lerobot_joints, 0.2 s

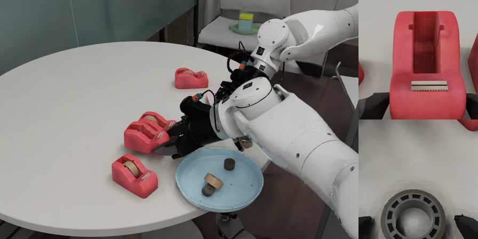R joints -100 -48 64 -114 9 36 28, 330 -56 10, 37 58 -72, 84 -54 0, 58. L joints 83 -58 -38 -107 -52 15 55, 449 94 37, 84 0 -55, 0 -100 -1, 50. Camera 192 712 562, 26 -78 -57, -95 -32 0
{"right_j1.pos": -100.2, "right_j2.pos": -48.4, "right_j3.pos": 63.5, "right_j4.pos": -114.5, "right_j5.pos": 9.0, "right_j6.pos": 36.2, "right_j7.pos": 27.9, "right_grip.pos": 80, "left_j1.pos": 83.2, "left_j2.pos": -57.7, "left_j3.pos": -37.8, "left_j4.pos": -107.3, "left_j5.pos": -51.6, "left_j6.pos": 14.6, "left_j7.pos": 55.2, "left_grip.pos": 70}

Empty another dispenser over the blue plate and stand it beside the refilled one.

{"right_j1.pos": -100.2, "right_j2.pos": -48.4, "right_j3.pos": 63.5, "right_j4.pos": -114.5, "right_j5.pos": 9.0, "right_j6.pos": 36.2, "right_j7.pos": 27.9, "right_grip.pos": 81, "left_j1.pos": 83.0, "left_j2.pos": -58.1, "left_j3.pos": -37.4, "left_j4.pos": -105.6, "left_j5.pos": -51.0, "left_j6.pos": 13.5, "left_j7.pos": 54.2, "left_grip.pos": 12}
